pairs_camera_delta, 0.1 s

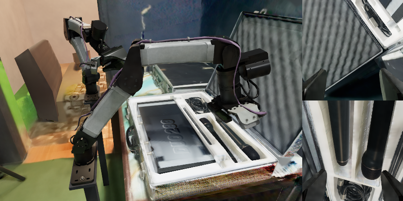R 253 55 667, 30 83 47, -93 37 -6, 60. L -103 -158 894, 67 70 -25, -18 48 86, 58. Camera 529, 0 -88 -47

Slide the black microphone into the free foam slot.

R: position x=-8 y=-19 z=-17 rotation rx=+0.8 ry=+1.1 rz=-1.9 | L: grip=+1
